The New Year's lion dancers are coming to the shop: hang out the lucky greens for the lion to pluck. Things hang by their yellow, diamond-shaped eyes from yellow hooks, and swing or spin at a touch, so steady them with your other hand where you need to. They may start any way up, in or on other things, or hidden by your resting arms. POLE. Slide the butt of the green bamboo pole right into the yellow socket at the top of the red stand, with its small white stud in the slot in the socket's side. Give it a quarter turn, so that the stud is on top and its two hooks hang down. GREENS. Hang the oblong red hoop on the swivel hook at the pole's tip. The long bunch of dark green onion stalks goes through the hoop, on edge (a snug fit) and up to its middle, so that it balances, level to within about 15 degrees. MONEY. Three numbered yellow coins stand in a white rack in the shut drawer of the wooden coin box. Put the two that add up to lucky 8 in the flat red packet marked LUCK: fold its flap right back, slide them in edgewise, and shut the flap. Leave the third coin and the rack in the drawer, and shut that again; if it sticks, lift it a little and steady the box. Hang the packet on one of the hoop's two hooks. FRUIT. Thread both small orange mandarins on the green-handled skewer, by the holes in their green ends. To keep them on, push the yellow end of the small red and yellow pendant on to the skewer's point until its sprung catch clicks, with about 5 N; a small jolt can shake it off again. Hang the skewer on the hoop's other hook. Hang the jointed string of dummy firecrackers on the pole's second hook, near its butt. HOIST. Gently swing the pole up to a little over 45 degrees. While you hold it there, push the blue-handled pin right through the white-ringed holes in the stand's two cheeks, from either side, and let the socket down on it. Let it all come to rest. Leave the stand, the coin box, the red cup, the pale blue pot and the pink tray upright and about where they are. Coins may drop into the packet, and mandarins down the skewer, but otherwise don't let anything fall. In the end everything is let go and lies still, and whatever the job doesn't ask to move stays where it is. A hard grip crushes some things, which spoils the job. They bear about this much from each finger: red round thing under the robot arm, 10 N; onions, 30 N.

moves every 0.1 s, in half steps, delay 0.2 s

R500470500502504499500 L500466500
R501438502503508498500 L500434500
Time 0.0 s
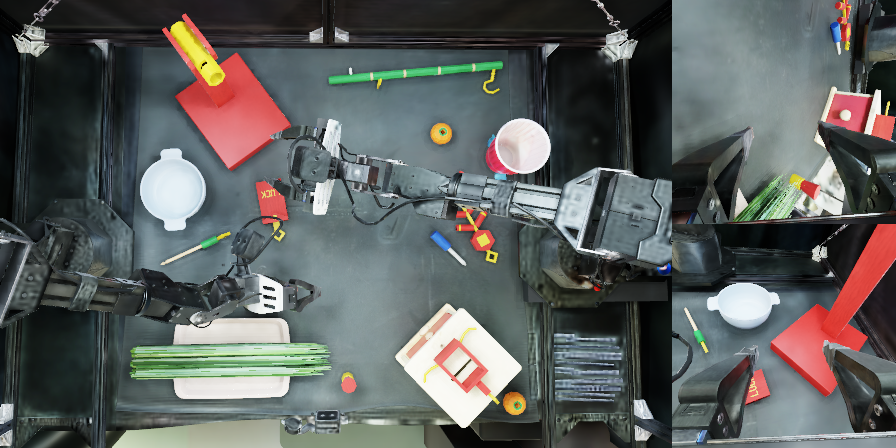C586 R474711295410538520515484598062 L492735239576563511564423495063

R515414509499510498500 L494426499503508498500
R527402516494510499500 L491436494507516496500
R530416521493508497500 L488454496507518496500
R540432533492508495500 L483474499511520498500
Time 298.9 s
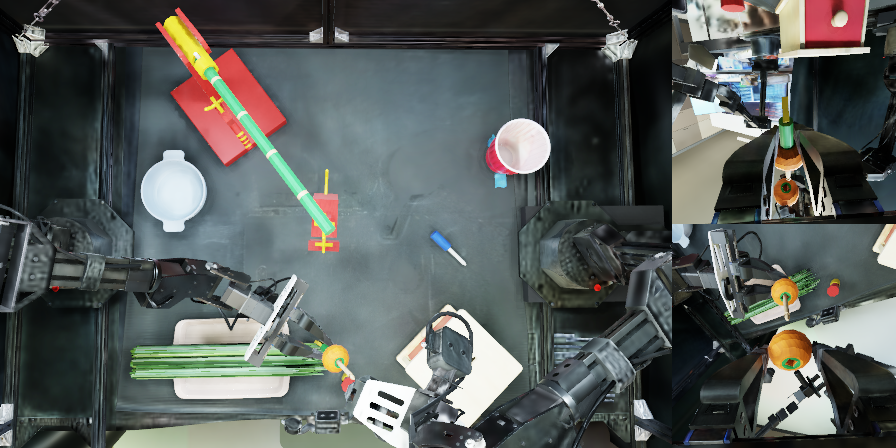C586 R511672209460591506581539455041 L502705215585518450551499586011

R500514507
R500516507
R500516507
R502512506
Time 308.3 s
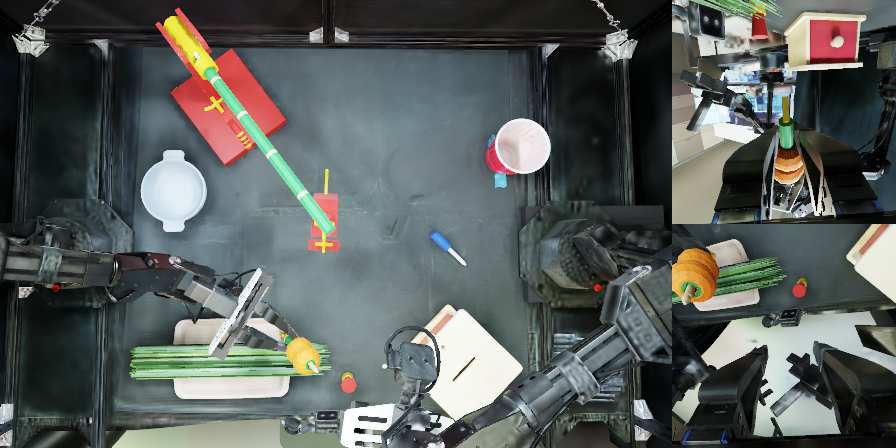C586 R515694197478598496597521489043 L484709218583528451551500586011

R490580499498476485500 L444528512505500511491
R492580498499476487500 L445528511505498511491
R492580498500476486500 L465522508504498510491
R493576497499478484500 L483516504502500506491
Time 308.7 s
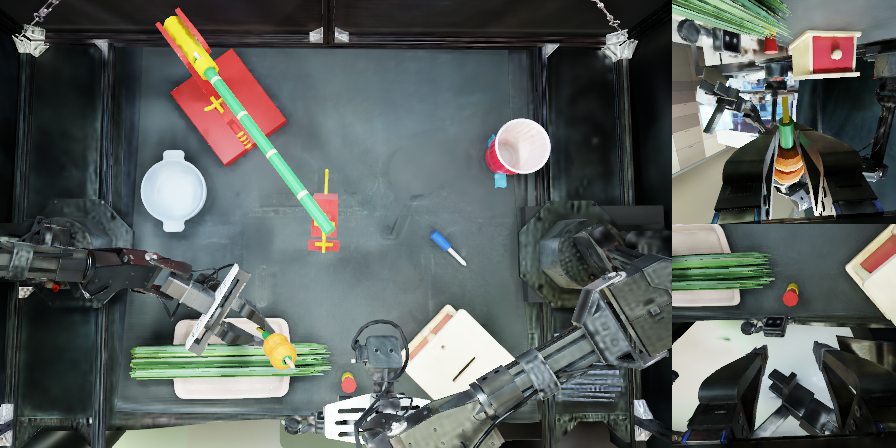C586 R513708196488599493599513505043 L475711220582532452551499586011

R493568500499482487500 L491514501
R493548500496486490500 L493516500
R493536497497488492500 L493514500
R495528496498490494500 L493514500
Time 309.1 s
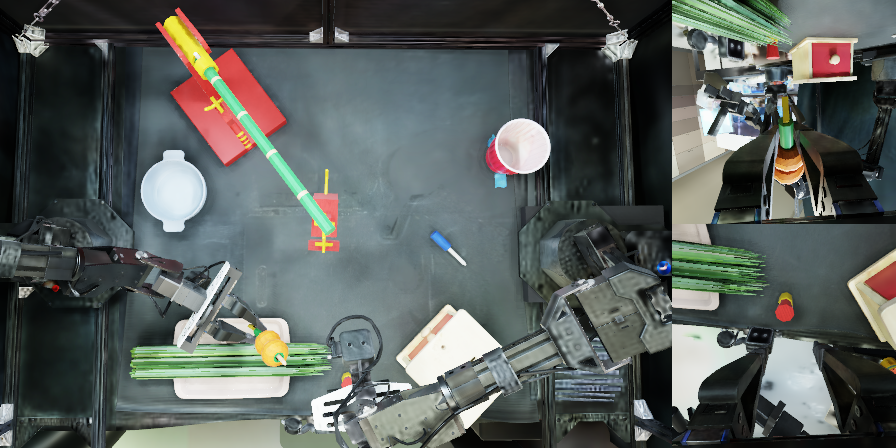C586 R512719196496600493598505517043 L474711220581533452551499586011

R494522494498492497500 L496514500
R492514495496494498500 L498508501
R491510496496496498500 L498506501
R489508498497496499500
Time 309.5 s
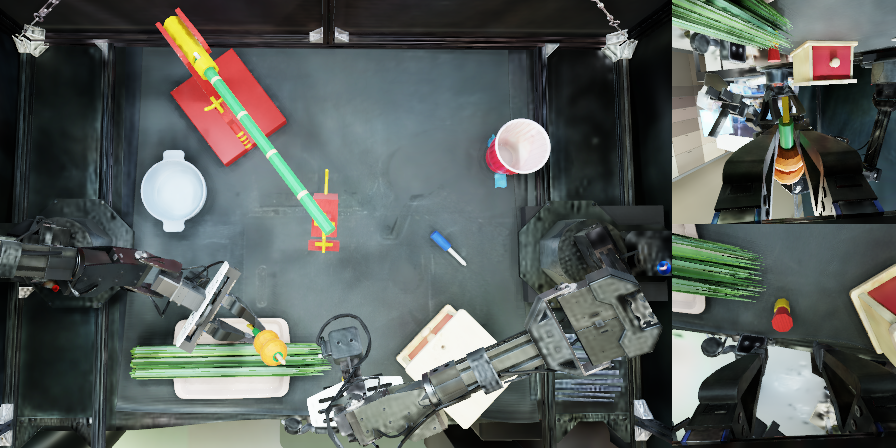C586 R512725196501600493597501523043 L474712220581534452551500586011

R491506496
R492506495497496499500
R492504495
R492498498
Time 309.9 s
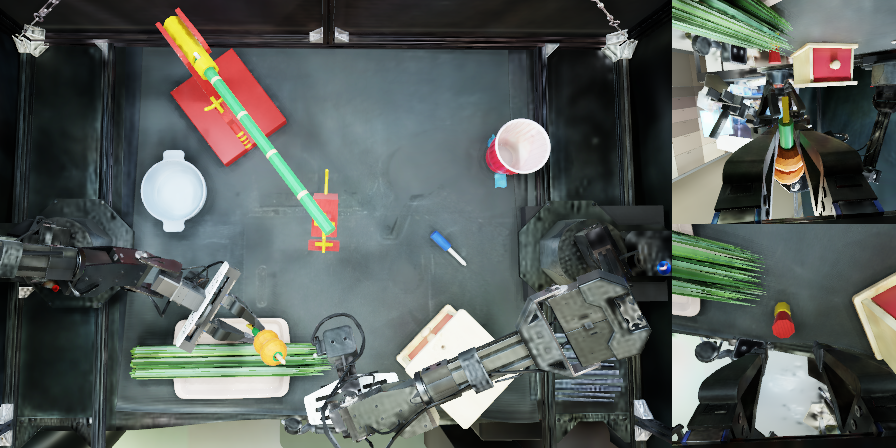C586 R512728196503600493596499526043 L473713220581534452551500586011

R493494497
R493490497
R493488497
R493488497
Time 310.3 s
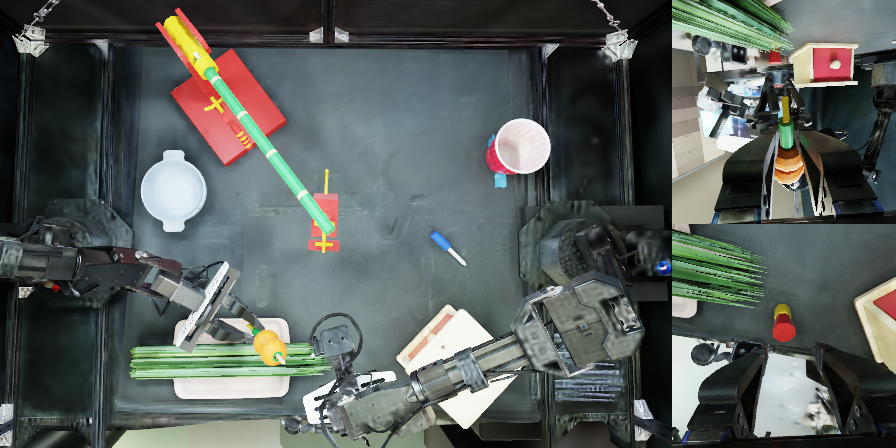C586 R511729196504600493596498527043 L473713220581534452551500586011

R493488497
R495490496
R496492498
R499494498
R499496498
R500496500
R500496500
R500496500
R500496500
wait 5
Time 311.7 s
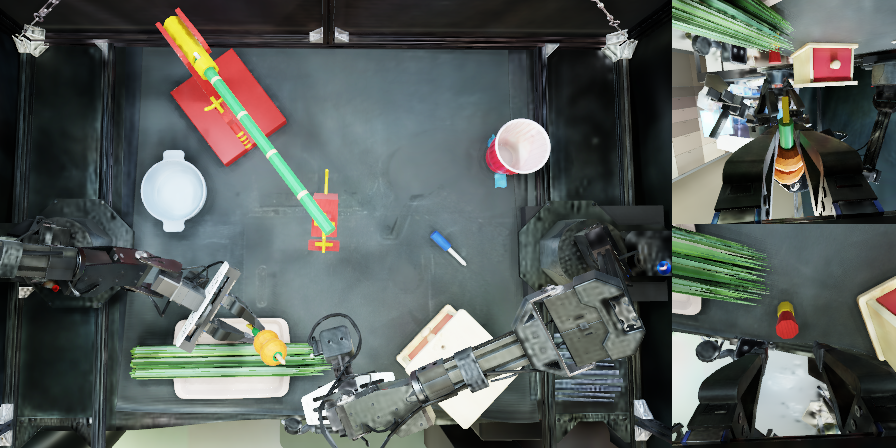C586 R511728195502600492596500527043 L473713220581534452551500586011

hold
R500522500500498500500
R499538498
R500544500
R506552501
R509554504503498493500
R508550502503498493500
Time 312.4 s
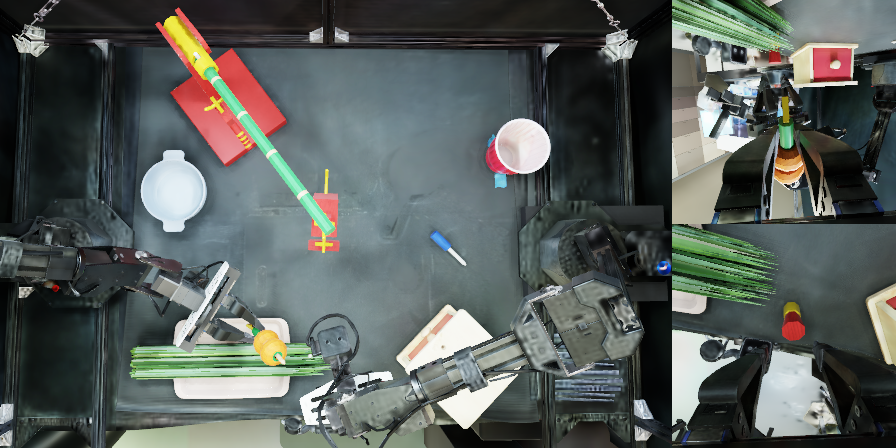C586 R509731195500600491596503527043 L473713220581534452551500586011

R511546502503498493500
R511542502501500494500
R511542502501500494500
R511542502501498494500
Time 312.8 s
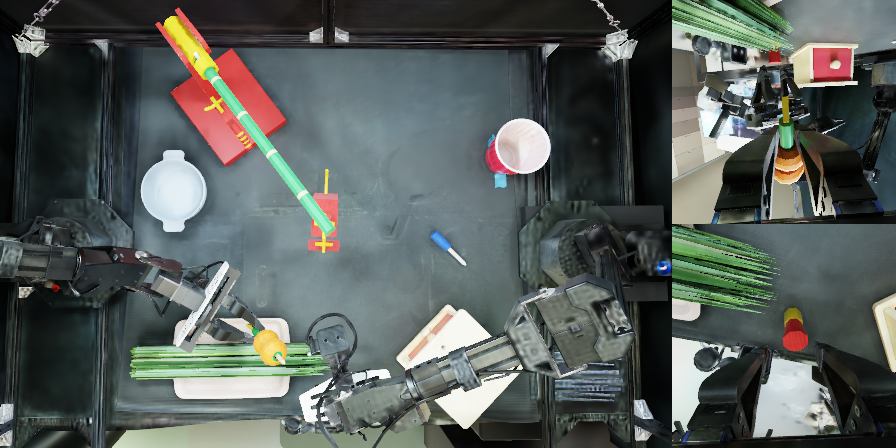C586 R509735195500600491596502527043 L473713220581534452551500586011

R511542502503498493500
R509536504503500493500
R509530504503500493500
R509524504
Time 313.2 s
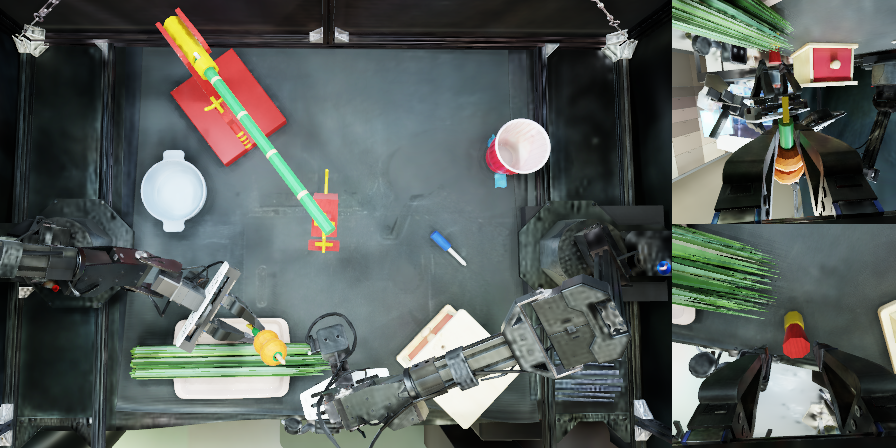C586 R509738194501600491596502528043 L473713220581534452551500586011

R509524504
R509522504
R509522504
R507516503
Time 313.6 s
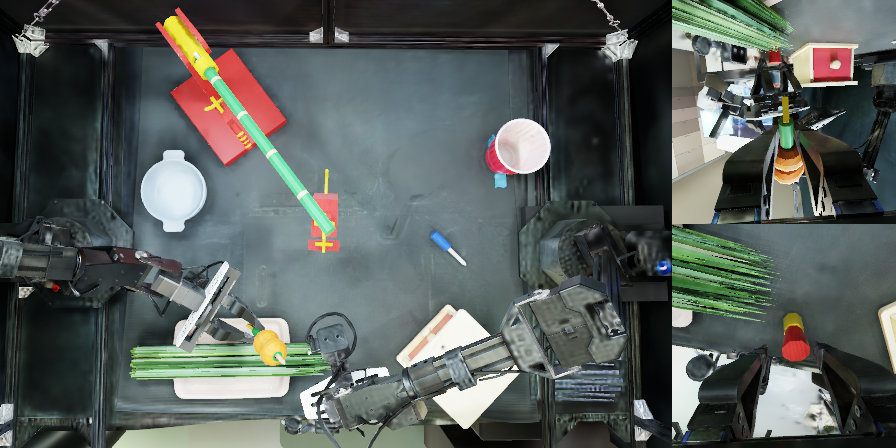C586 R510739195502600491596501528043 L473713220581534452551500586011

R506512501
R503506501
hold
hold
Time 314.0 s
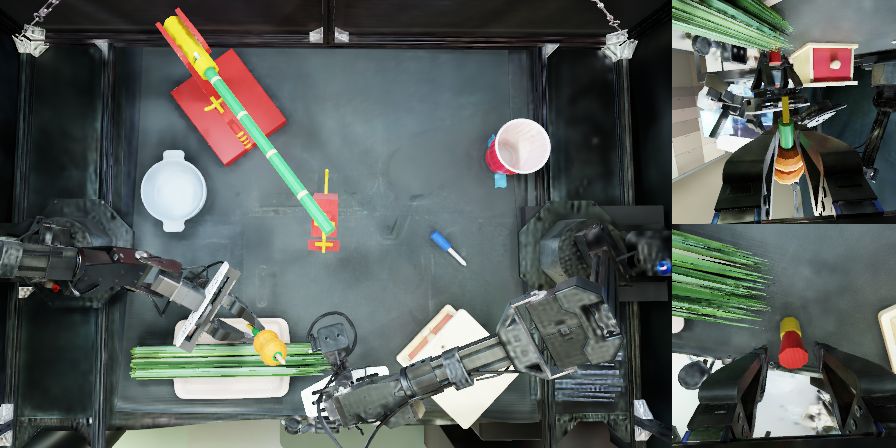C586 R510741195503600492596499528043 L473713220581534452551500586011

hold
R500500500500500500460
R500500500500500500460
R500500500500500500472
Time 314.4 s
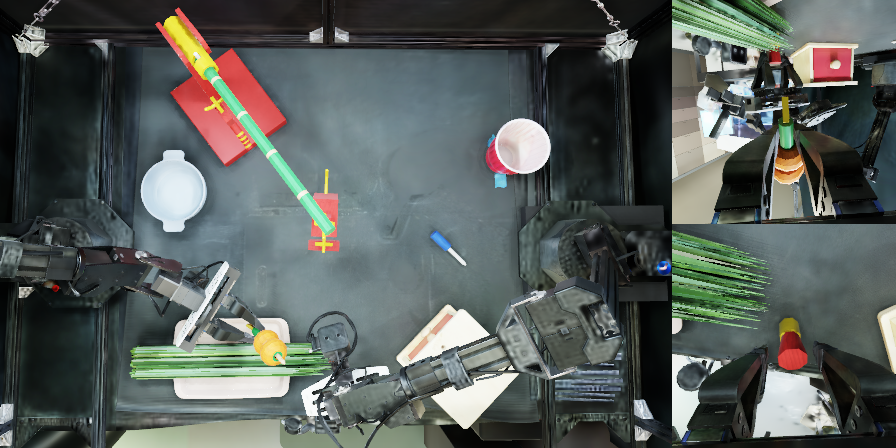C586 R510741195503600492596499528028 L473713220581534452551500586011

R500500500500500500477
R500500500500500500477
R500500500500500500477
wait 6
R502468499
R503436501
R497398499499504506490
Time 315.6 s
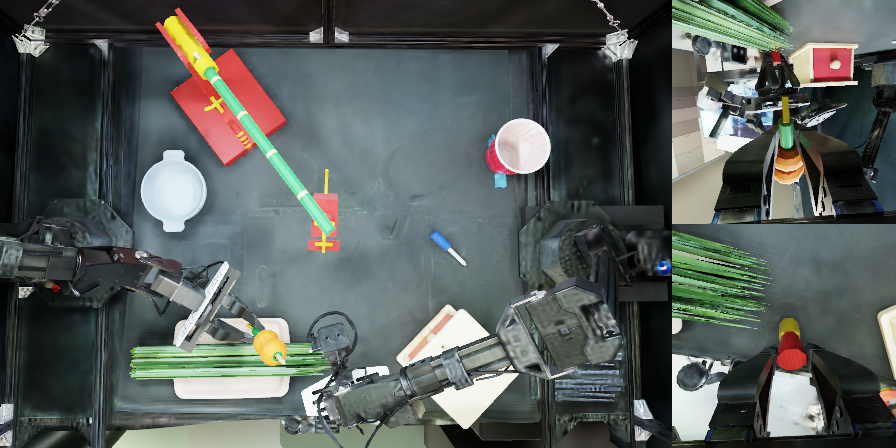C586 R511741195504600492596498528024 L473713220581534452551500586011

R488370496498506511490
R478368502499518520490
R472376508500528526490
R468382513499534532490
